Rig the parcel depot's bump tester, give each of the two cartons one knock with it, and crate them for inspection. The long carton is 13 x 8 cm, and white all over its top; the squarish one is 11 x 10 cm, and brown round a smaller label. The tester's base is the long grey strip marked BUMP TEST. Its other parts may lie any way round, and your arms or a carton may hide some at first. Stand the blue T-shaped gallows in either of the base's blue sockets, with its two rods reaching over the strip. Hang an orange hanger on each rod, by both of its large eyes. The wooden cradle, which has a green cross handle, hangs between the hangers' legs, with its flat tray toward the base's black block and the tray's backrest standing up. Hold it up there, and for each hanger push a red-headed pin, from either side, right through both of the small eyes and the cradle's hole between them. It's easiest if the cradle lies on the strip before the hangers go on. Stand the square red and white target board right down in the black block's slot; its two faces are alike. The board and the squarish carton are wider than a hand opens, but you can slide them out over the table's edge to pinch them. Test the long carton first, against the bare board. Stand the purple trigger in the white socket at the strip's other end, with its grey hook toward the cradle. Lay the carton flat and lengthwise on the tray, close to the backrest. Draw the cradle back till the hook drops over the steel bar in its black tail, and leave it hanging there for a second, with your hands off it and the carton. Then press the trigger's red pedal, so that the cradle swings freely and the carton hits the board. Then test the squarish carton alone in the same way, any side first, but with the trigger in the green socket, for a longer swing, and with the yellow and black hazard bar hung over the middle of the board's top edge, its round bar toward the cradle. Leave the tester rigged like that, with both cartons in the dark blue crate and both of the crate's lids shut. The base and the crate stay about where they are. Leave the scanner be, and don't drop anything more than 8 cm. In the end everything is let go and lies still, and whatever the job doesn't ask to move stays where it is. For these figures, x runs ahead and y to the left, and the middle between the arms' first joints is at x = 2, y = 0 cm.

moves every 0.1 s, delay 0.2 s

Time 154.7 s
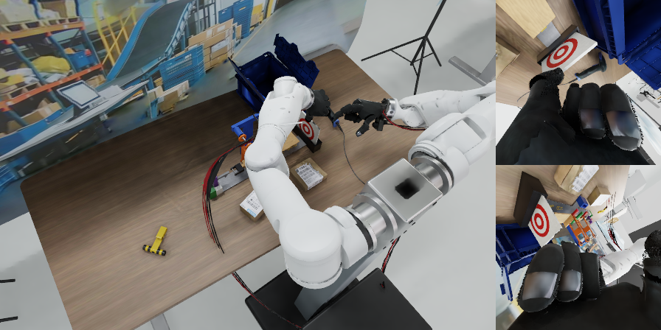C558 R588740439438529427577508437073e679673412 L564750462500600505581497559024e514690369

hold
hold
L496497496500498498508
L492495491499497496508
L481491479498493492521
L473487469498490488519
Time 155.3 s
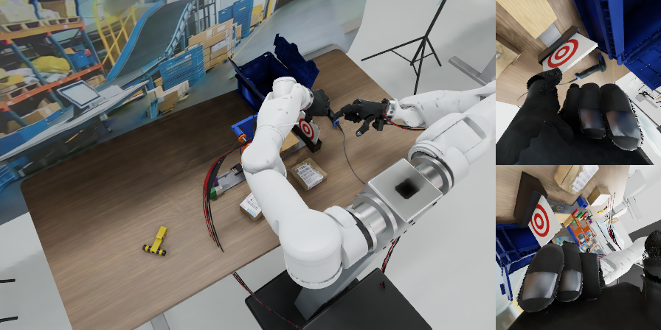C558 R588740439438529427577508437073e679673412 L563749461501600504580496560029e510692367

R494502497502500498500 L463487458498487484523e438517449
R489504494504500496500 L459488452497485482516e440513439
R476507485508500493500 L453495447496485483511
R465511479511501490500 L456496447496485481505
R454513470513500488511 L455499447495484481500
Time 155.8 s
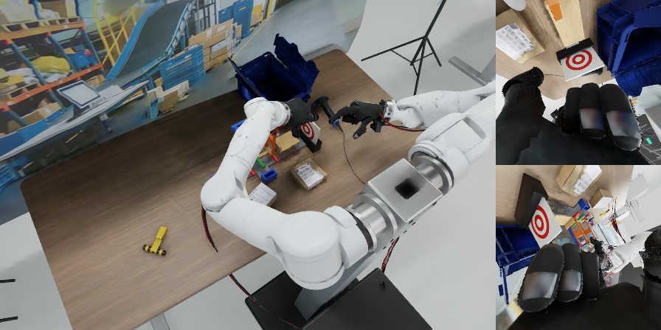C558 R584742437439536430577507437073e679674412 L547742443527596503561481576064e485699344

R448515466516500486511 L456499447495484481500
R444513463517500486510 L456501447496484482500
R443513463516500486507 L455502447496484482500
R442512464516500486506 L455503446495484481500
R442513464516501486500 L455503447494483482500
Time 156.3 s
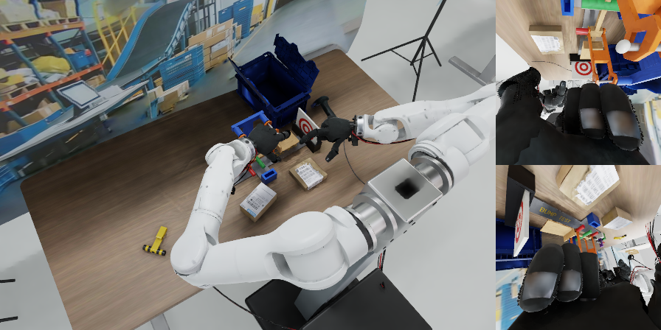C558 R561753423453571447577503436086e675683413 L524740417558581509528470591066e472701307

R442513463515501487500e444573499 L455505447494483482500
R443515462515500486500e429568496 L456505446495484482500e505471451
R446516464514501486500 L457506446494484482500e506469459
R449516466514500487500 L457505447494484481500
R458514472511500489500 L460506451494486483500
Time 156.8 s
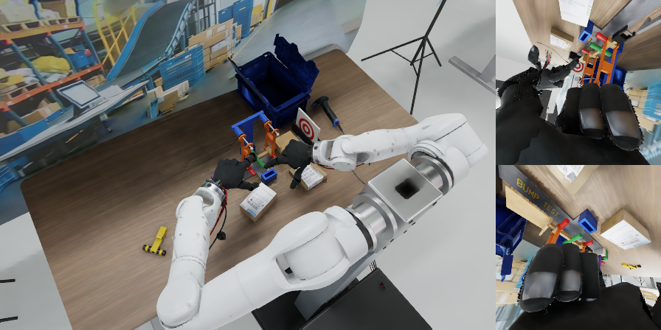C558 R533763406477594475576501435090e650714413 L502739390579557524489474596066e471688279

R466512478509500491500 L463508455494487486500
R478513487507500493500 L472506464496489489500
R486515491504500496500 L477505470496491491500
R494516497502500498500 L485504480497495493500
R498515498 L490504487498497496500
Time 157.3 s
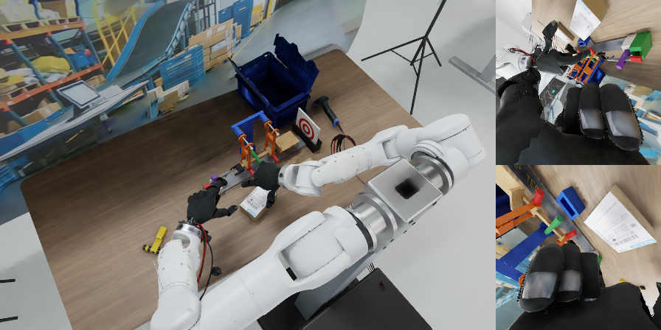C558 R515770395493599492576500434090e619725410 L484740369584536540462487592066e473675269

R501509500 L495502494
R501504499 L498501497
Re501503495
Re501503495
hold
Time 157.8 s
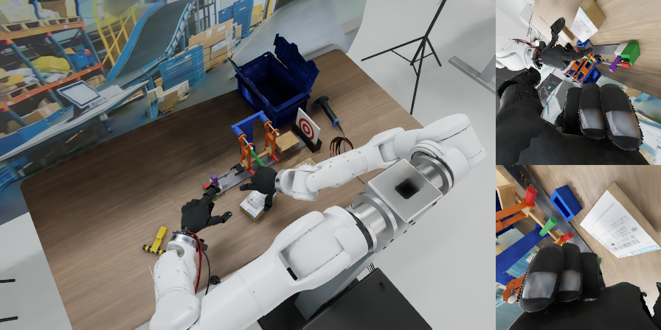C558 R514774394494600493576500435090e617726409 L481741365585532542458491590066e473672268

hold
hold
R500512500501500499500
R500524499
R502527498500500498500
R503524498
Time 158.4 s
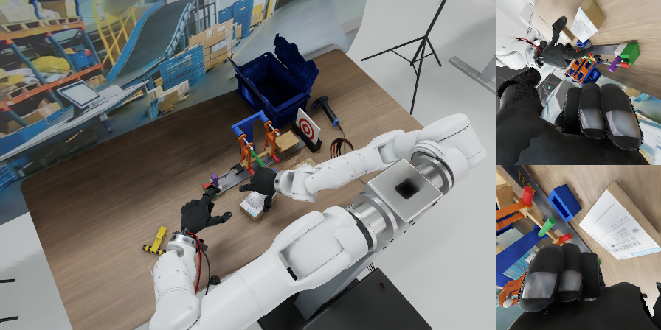C558 R514775395494600494576501435090e618727407 L481741365584532543458491590066e473672268

R501518499
R502515498
R501508498500500499463
R501504498500500499463
R501501499500500499489
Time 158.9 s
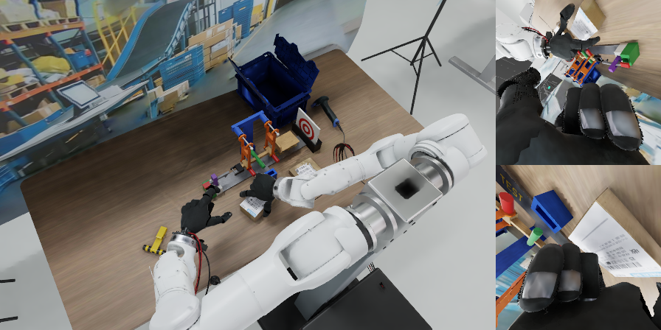C558 R514786394495600494576500435079e617729404 L481741365584532543458491590066e473672268

R502502500
R502502500
R502502500
R501488500500500499506
R501474500
R497464500
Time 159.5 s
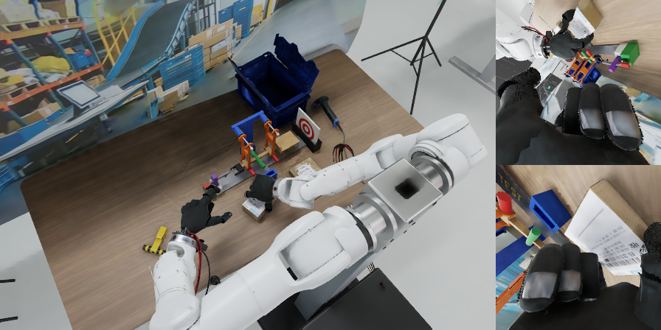C558 R514786394497600494575499434061e617729404 L481741365584532543458491590066e473672268

R496461501e500498504
R497476501e501500500
R497490500
hold
hold
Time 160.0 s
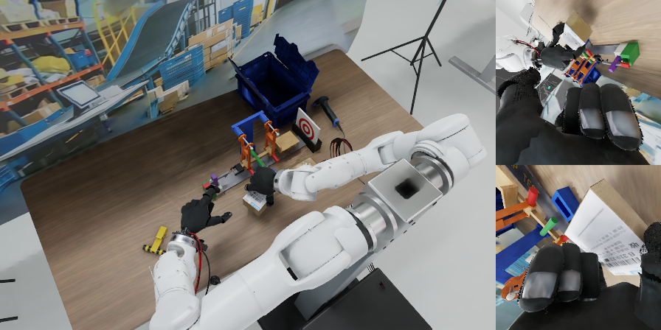C558 R514773394497600494576498435061e617727406 L481741365584532543458491590066e473672268

R499498500
R499498500
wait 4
R502492503
R504484505
R507464511500501501500
R510449516500502501500
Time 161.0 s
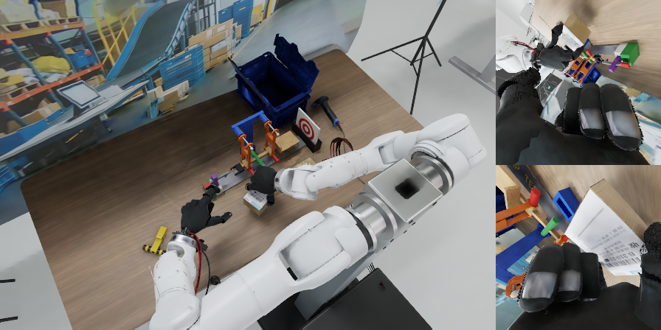C558 R515771394497600494576498435061e617727408 L481741365584532543458491590066e473672268

R510438519
R511436520501501502500
R513437523501502502500e502489513
R515440524501503502500e502489512
R521451529500503502500
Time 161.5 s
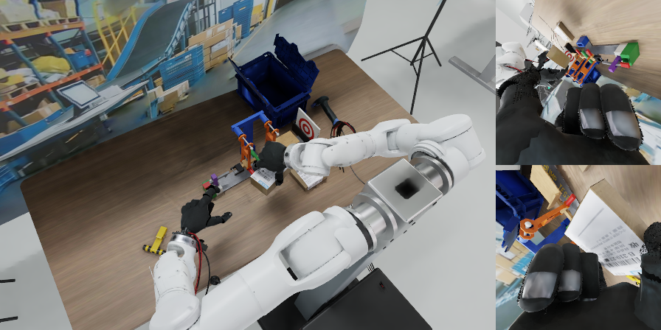C558 R522745402498600494574497433061e620721416 L481741365584532543458491590066e473672268

R525460536501503502500
R532474545502505501500
R536483549502505501500
R539491552501506501500
R540495554501506501500
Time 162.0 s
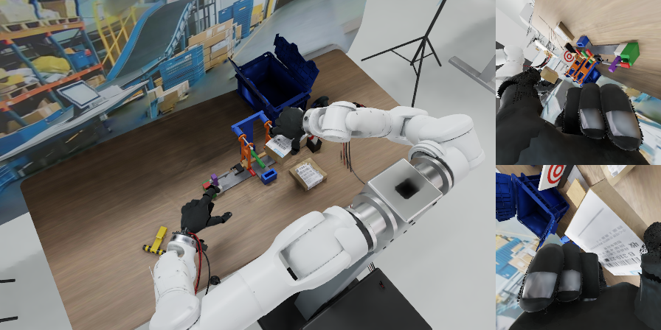C558 R535726420496600494570499429061e630713422 L481741365584532543458491590066e473672268

R531498551501507500500
R522500547501508500500
R508505537500507500500
R498509531500507500500
R492524524500506500500
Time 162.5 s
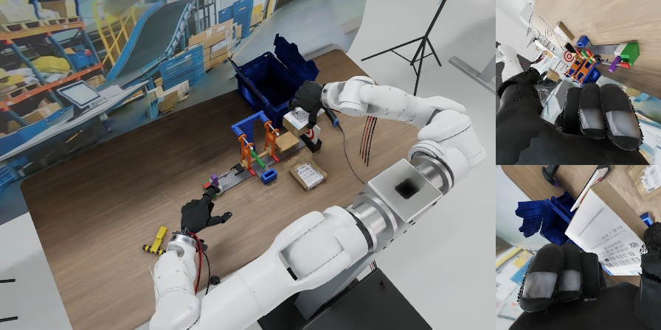C558 R550725444494600496562500422061e650706422 L481741365584532543458491590066e473672268

R492538520500505500500
R495556513498504499500
R496565510498504499500
R498566506498503499500
R499561504
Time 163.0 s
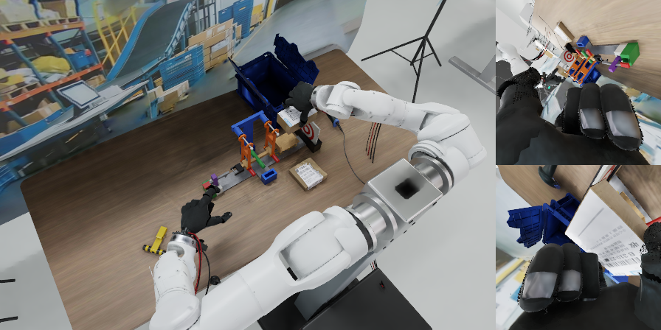C558 R547741456493600498555502416061e648710420 L481741365584532543458491590066e473672268

R501547503499502499500e496516486
R502537501e496514488
R500525499
R501518500
R500509499
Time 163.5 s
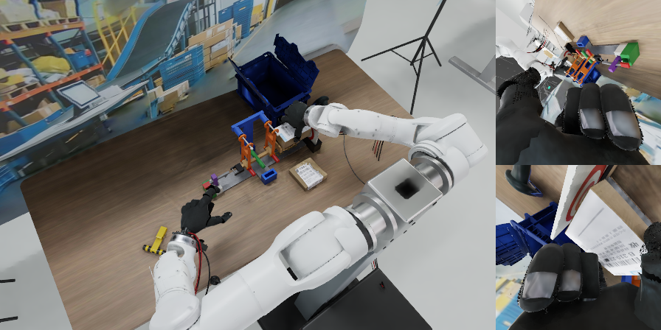C558 R546765458493600497553501415061e647717414 L481741365584532543458491590066e473672268

R501504499
hold
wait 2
R500501497500500498500
R500501495500501496500
R498501496
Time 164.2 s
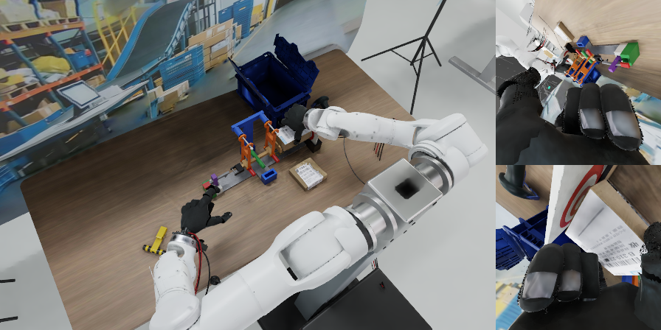C558 R547769458494600496552500415061e646718413 L481741365584532543458491590066e473672268

R497501499
R499503501
R500503501
R500504500
R500505500
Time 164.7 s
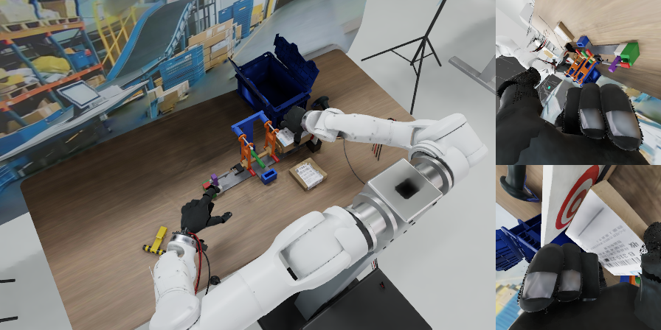C558 R546770457497600496552499414061e645719413 L481741365584532543458491590066e473672268

R500504499
R500500500
R500500500
hold
hold
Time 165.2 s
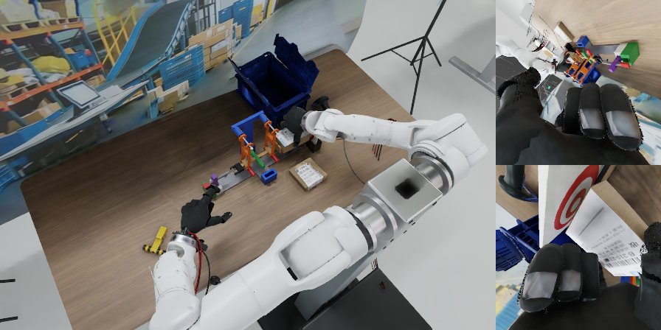C558 R546771457497600497552499414061e645719413 L481741365584532543458491590066e473672268

R500500500500500500534
R500500500500500500534
R500500500500500500515
hold
hold
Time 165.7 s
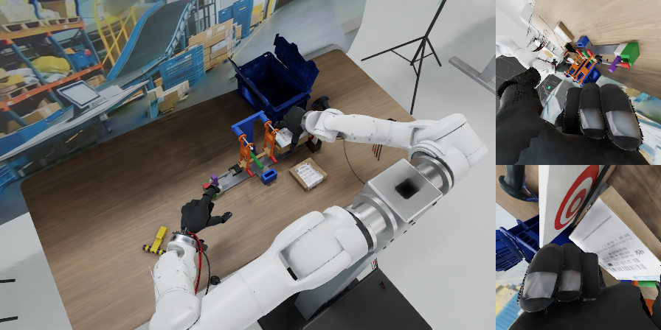C558 R546770457497600497552499414089e645719413 L481741365584532543458491590066e473672268

hold
hold
R500498500
R500495500
R500482501
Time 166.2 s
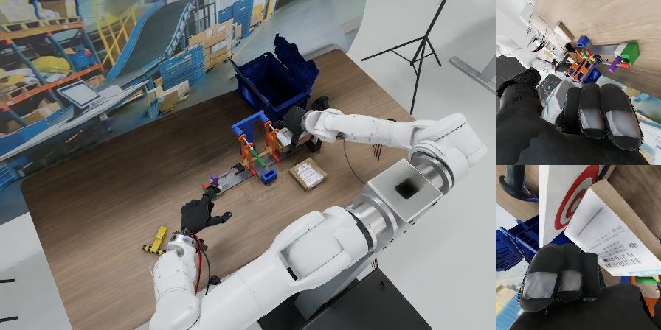C558 R546770457497600497552499414090e645719413 L481741365584532543458491590066e473672268

R501470502
R500463503
R500464502
R499478502
R499491502
